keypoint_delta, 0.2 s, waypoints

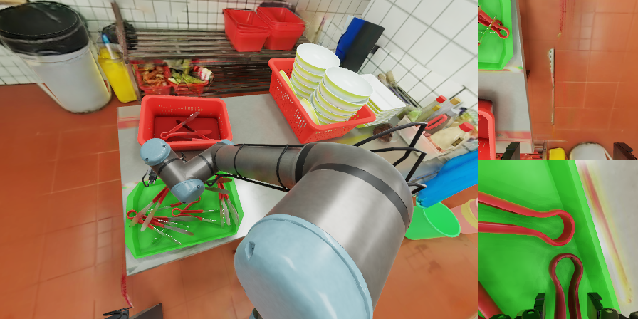R -90 741 339, 20 97 16, 6 -18 98, 42. L -437 341 159, -15 88 45, -94 1 -34, 87. Camera 776, 14 83 54, 99 -17 0

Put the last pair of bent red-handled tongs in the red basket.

R498485497500498504499500495 L500500500496500499504500502
